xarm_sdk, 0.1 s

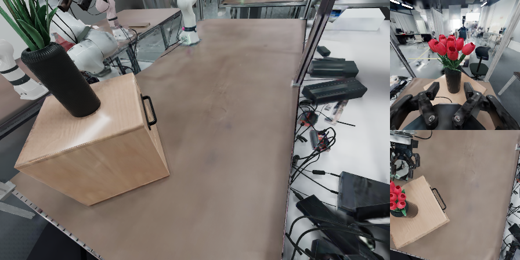R 290 -181 575, 4 -88 -48, -100 -5 0, 64. Camera 844 -541 652, -36 56 -74, 90 41 -12
arm.set_servo_cartesian([290.2, -180.8, 574.9, -179.4, -61.5, -87.8])
arm.set_gripper_position(850)

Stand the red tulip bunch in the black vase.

arm.set_servo_cartesian([289.0, -163.3, 574.9, -179.5, -61.4, -87.9])
